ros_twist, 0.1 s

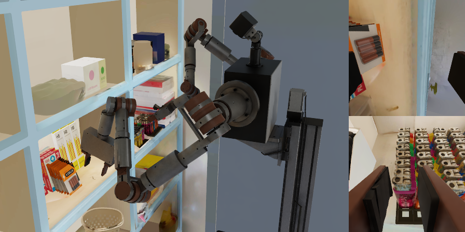R 512 -184 99, 81 8 -58, 10 -100 0, 22. L 459 439 120, 31 -2 -95, -95 3 -31, 72. Camera -332 1594 830, 35 -87 -34, -93 -37 0

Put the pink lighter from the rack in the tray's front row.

right_twist: {linear: {x: 0.006, y: 0.004, z: 0.097}, angular: {x: 0.00, y: 0.00, z: 0.00}}
right_gripper: {position: 0.015}
left_twist: {linear: {x: 0.000, y: 0.000, z: 0.000}, angular: {x: 0.00, y: 0.00, z: 0.00}}
left_gripper: {position: 0.072}
